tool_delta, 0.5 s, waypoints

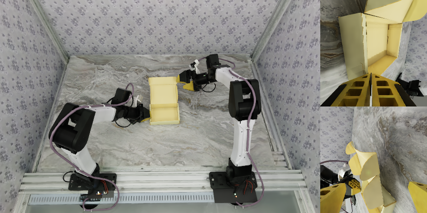R 113 846 649, -88 46 9, 47 86 22, 91. L -51 889 479, 80 59 13, 59 -81 2, 0. Camera 942, 0 86 52, 100 0 0

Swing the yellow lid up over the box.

R508489508506499498501 L500500500500500500500
